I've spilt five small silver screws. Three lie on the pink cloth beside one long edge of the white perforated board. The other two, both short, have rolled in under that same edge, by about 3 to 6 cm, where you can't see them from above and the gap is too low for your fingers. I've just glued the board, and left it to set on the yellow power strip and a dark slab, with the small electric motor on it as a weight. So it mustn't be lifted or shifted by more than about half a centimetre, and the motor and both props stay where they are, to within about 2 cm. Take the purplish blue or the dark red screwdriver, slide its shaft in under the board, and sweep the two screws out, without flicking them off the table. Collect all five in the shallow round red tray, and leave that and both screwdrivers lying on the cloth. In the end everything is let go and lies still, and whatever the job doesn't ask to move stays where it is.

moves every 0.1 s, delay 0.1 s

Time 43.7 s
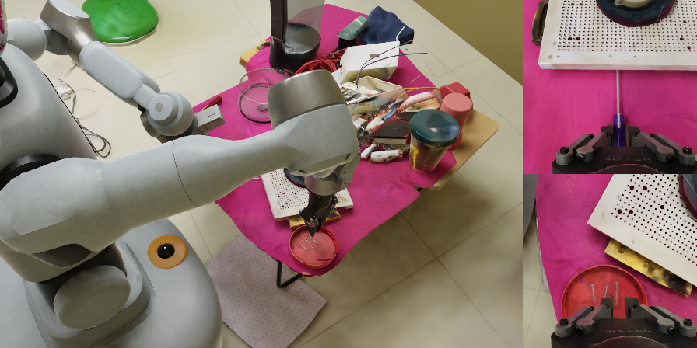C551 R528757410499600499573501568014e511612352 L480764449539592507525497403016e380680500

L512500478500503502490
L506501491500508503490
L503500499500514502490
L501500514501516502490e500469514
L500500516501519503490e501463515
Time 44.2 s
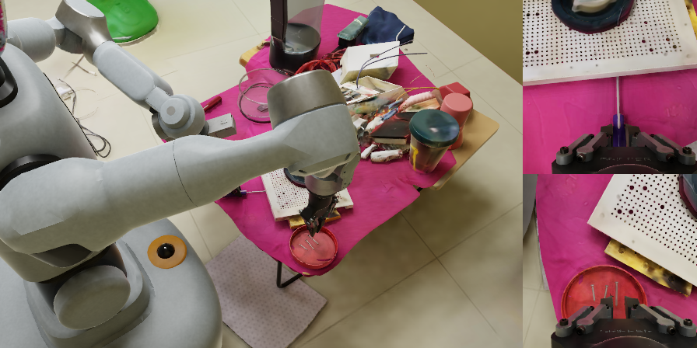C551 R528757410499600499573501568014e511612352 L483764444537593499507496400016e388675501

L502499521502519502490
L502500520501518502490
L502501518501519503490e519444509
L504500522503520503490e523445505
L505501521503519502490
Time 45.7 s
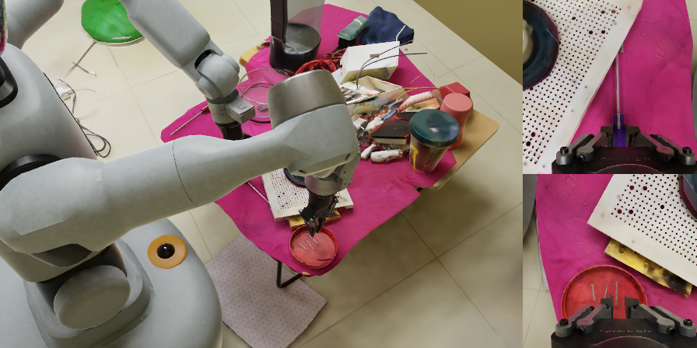C551 R528757410499600499573501568014e511612352 L483763454515597481424499434016e410630499

L478501481501501502490
L484501486e510486493
L490500490501501502490e514481489
L497495500
L501491502
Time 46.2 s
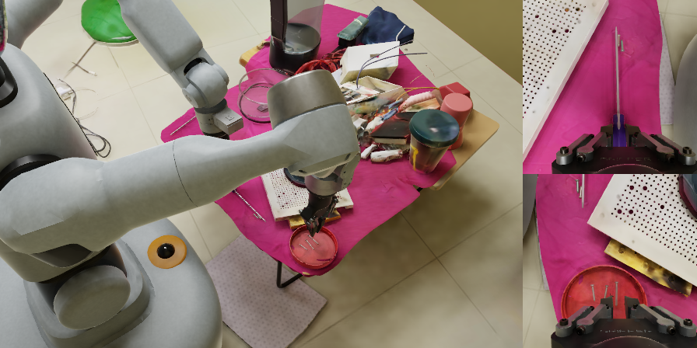C551 R528757410499600499573501568014e511612352 L477763448512598482424498435016e412624497

L502476503
L502462502e495462492
L504472500e499469491
L501491501
L496502499
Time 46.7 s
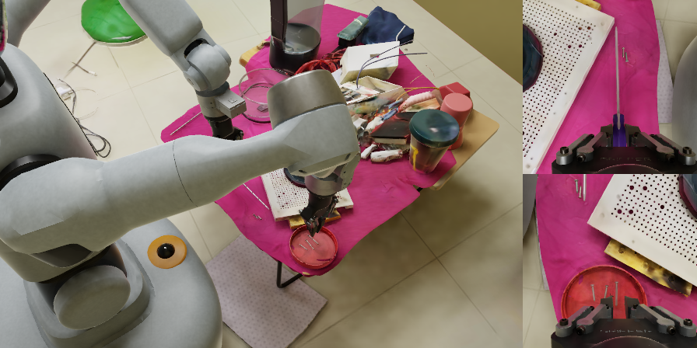C551 R528757410499600499573501568014e511612352 L478752449512598483424498435016e411615496

L498501498
L499501498
L499501498
L499501498
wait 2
R494492503 L498503509499501500490
R488483505 L498505519499503499490
R479483512 L499508533500504499490
R473487516500500500500 L499509537500505500490e497498501
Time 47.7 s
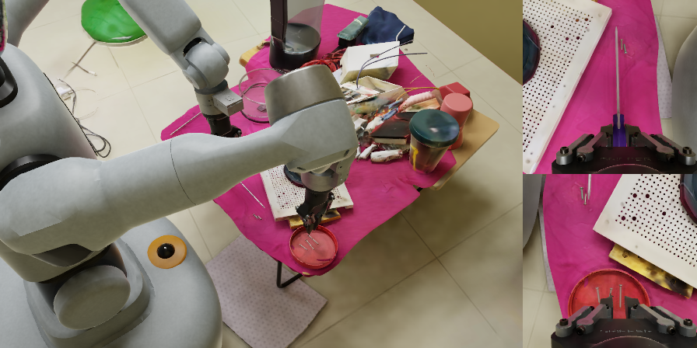C551 R524753411500600499574501568014e510610352 L477754454512597480420497440016e409616496

R468490517 L499510541501504500490e496501502
R480494511 L500506529
R479497512501500500500 L501508519500501499490
R473499514e494495516 L499512516499503499490
R463500518e492495522 L498516523500503500490
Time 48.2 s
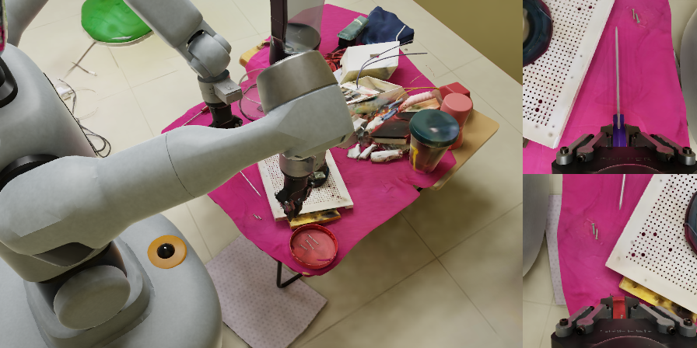C551 R511750418499600500575501566014e508607356 L477759467511597479417498445016e408617497

R478500510 L499510516
R479505510 L500506509
R474511513500501500500 L501505503
R469513513e495506524 L501506503
R478518509e495508523 L500504502
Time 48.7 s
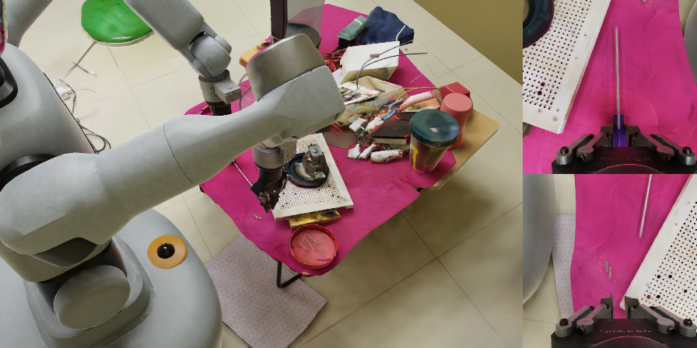C551 R498753424499600500575501566014e506608364 L477763470511597478416497446016e409620498

R488522505 L500503502
R494517500 L501501502501500500516
R497507499 L501500502501500500516
L501499502501500500513
Re495496507 L501499502
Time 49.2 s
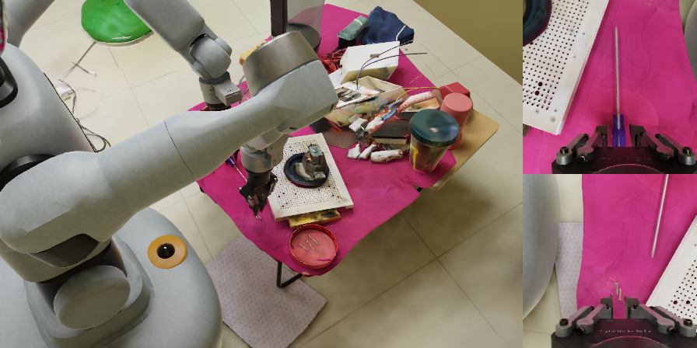C551 R495758425499600499575501567014e505611370 L476763470510597479416497446030e409620498

Re495495508 L500490504
R503500500 L499481506
R502500500 L497474515e479487506
L495473522e475488507
L497474523
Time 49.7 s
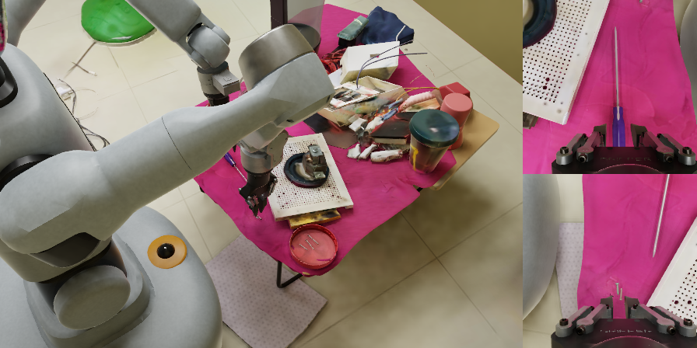C551 R495759425499600499575501567014e504610371 L474755475510597479416497446030e404616499

L500483514
L499491515
L496494517
L497493521
L498494517
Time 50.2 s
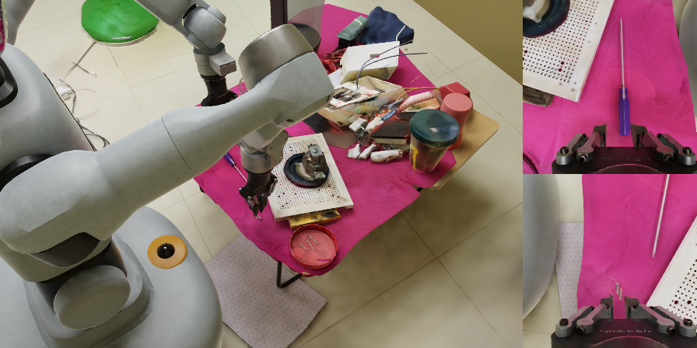C551 R495759425499600499575501567014e504610372 L473749482510597479415497447030e399613500

Re497497504 L499495513
Re497497504 L499496511
L499497510e493502503
L499497510e493503503
L500497508
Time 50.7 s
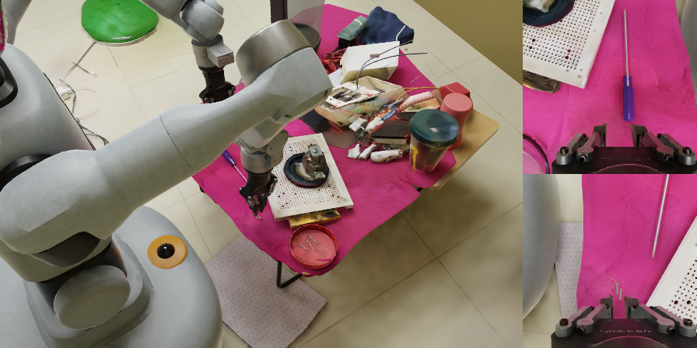C551 R495759425499600499575501567014e504609372 L472748487510597479415498447030e396613501

L500498507
L500498507
L500498505
L500499504
L501499503
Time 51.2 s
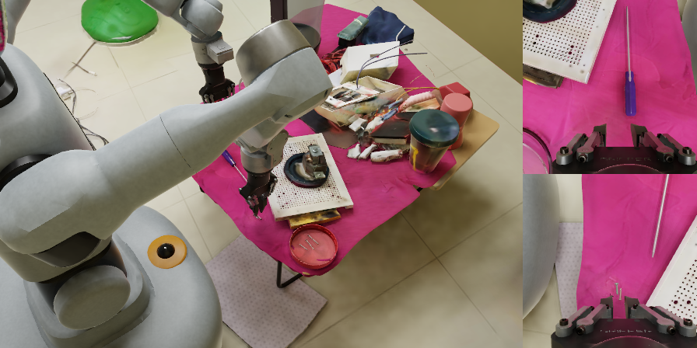C551 R495759425499600499575501567014e504610373 L472747489511597479416498446030e395613502

L500499503
L500499503
L500499502
L500499502
L500499502
L500499502
L500499502
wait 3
R499505501
R499510502
R497513501
R497513501
R497511500
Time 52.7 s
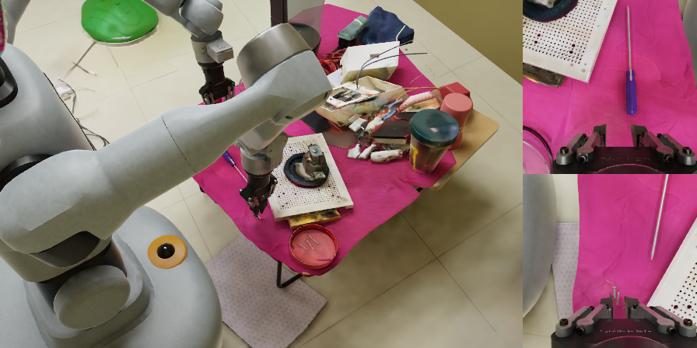C551 R495762427500600499575501567014e504612374 L472747489511597479416498446030e395613502

R498508499
R498505499499500500486
R499503499500500500486
R498502499500500500493e503504497
R498502498
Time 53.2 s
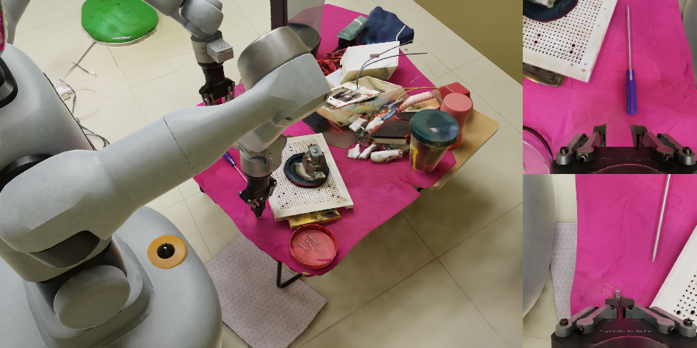C551 R495764427500600499575500567005e504614375 L472747489511597479416498446030e395613502

R497502499
R497502499
R497495498
R497489498
R502475497
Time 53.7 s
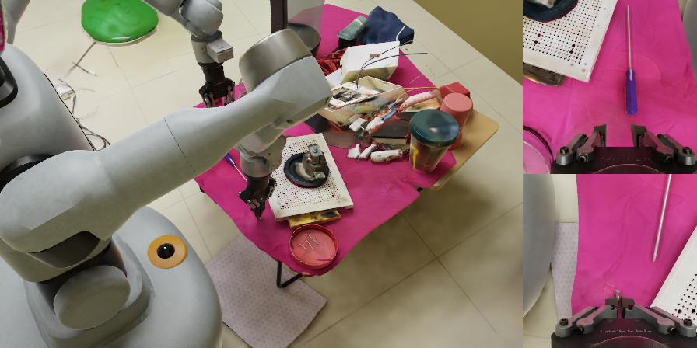C551 R495762426500600499575501567004e504612373 L472747489511597479416498446030e395613502

R507465496
R507476498
R503491500
R498500499
hold
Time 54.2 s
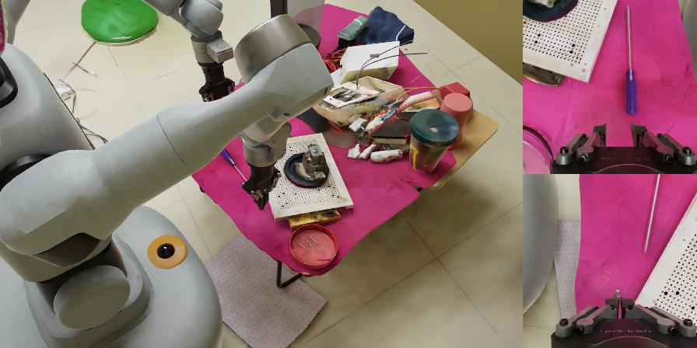C551 R497754425500600499575501567004e503606369 L472747489511597479416498446030e395613502

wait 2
R504497496
R509495492
R520493485
R527494479
R523496482
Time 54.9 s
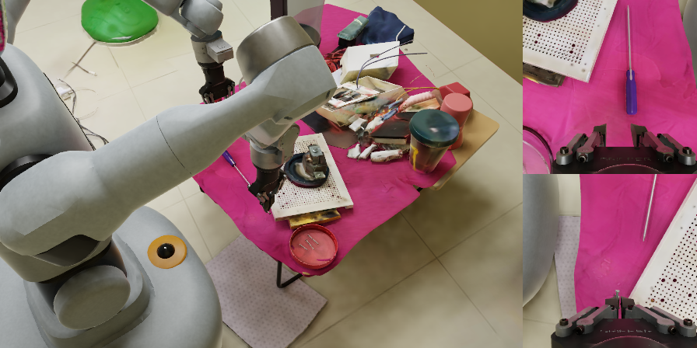C551 R503751420499600499574501567004e504604365 L472747489511597479416498446030e395613502

R523499481
R526500478
R530501475
R529502476
R529504475
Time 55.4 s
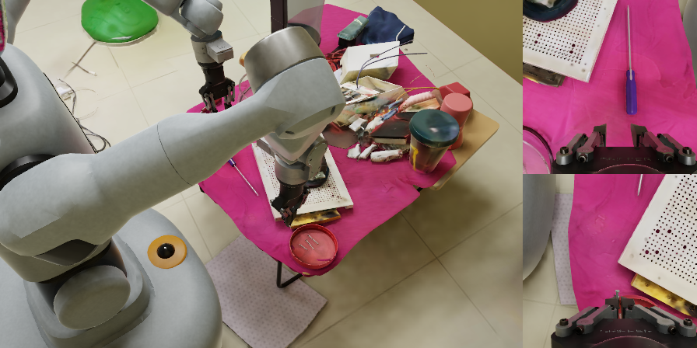C551 R515752410499600499574501567004e506603357 L472747489511597479416498446030e395613502

R526504477e507506480
R524509479e508510482
R521515481
R515521484
R510524489
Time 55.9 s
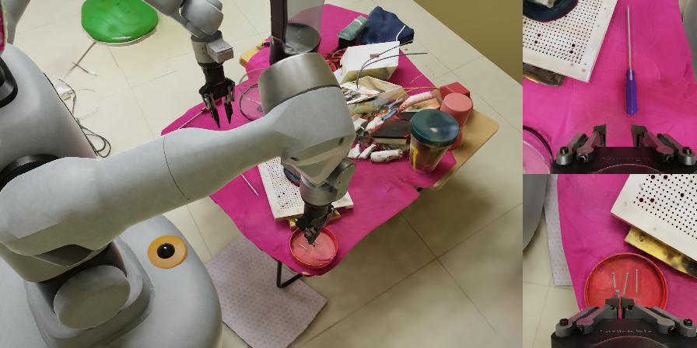C551 R527757400500600500574500567004e509606350 L472747489511597479416498446030e395613502

R505519494
R503514494
R502509497500501500514e504509497
R500507498499501500511e503508497
R499502500500500501508
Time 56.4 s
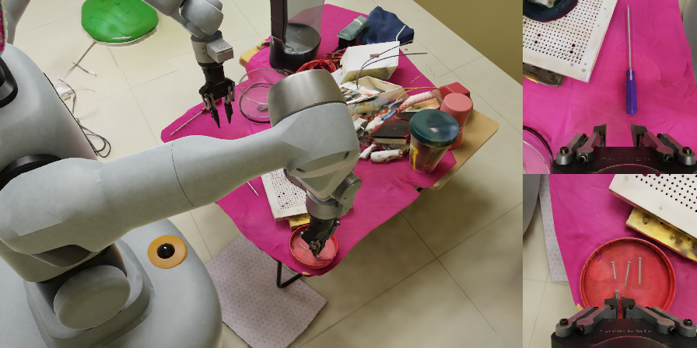C551 R528763398500600499575501566013e511611350 L472747489511597479416498446030e395613502

R499498501
R500488500
R500478501
R501467501
R501462500
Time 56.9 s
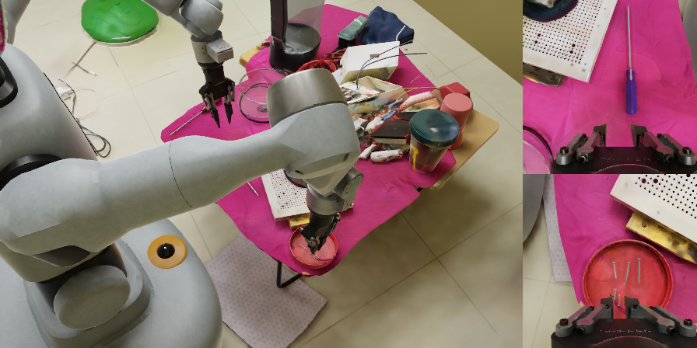C551 R527755399499600499574502567014e510608347 L472747489511597479416498446030e395613502

R502466500
R502473500e495486484
R501486499e498495488
R500495502
hold
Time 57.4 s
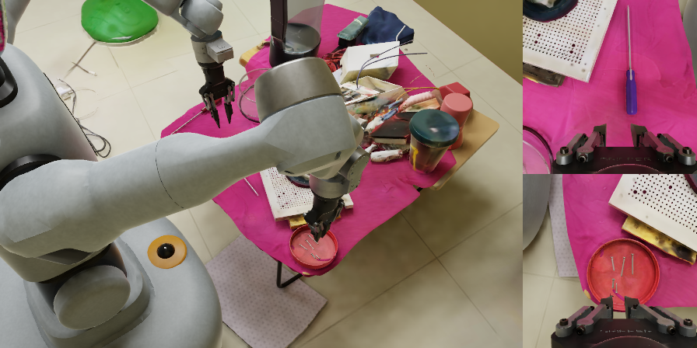C551 R528745399499600499575501566014e507601342 L472747489511597479416498446030e395613502

hold
hold
hold
hold
hold
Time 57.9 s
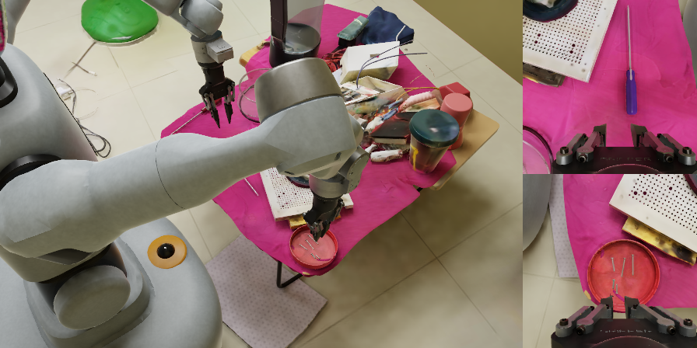C551 R528745399499600499575501566014e507601342 L472747489511597479416498446030e395613502

hold
hold
hold
hold
hold
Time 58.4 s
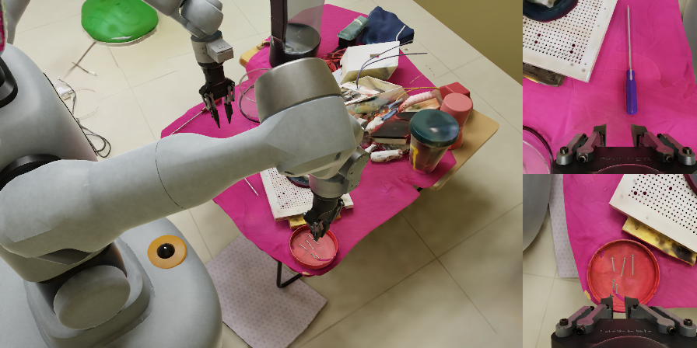C551 R528745399499600499575501566014e507601342 L472747489511597479416498446030e395613502

hold
hold
hold
hold
hold
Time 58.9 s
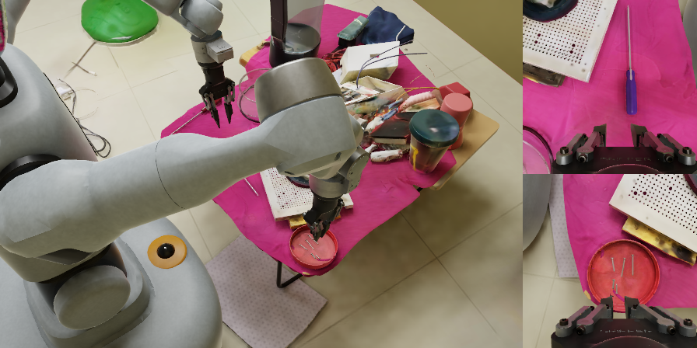C551 R528745399499600499575501566014e507601342 L472747489511597479416498446030e395613502

done
